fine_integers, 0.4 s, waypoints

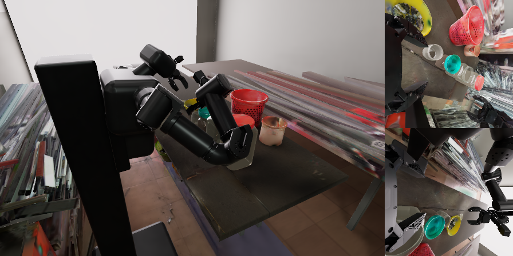R 284 48 283, -10 70 -71, 96 26 12, 103. L 375 401 261, 27 -65 -71, -86 -50 13, 103. Camera -174 -873 762, 38 78 -50, 90 -43 1
28391,4784,28262,-14678,-20150,-7409,10300,37454,40144,26060,22290,-12128,8063,10300

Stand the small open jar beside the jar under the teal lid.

28394,4770,28279,-14695,-20174,-7412,10300,37354,40152,25975,22154,-12031,7988,10293
